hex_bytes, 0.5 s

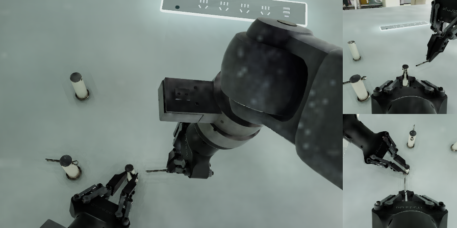R -2 639 206, -34 94 -2, -6 0 100, 5. L -64 678 207, 36 54 76, 90 0 -43, 13. Camera 706, 0 91 42, 100 0 0

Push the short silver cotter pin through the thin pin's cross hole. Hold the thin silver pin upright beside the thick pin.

85B800818800800800FFF812802801800800800FFF
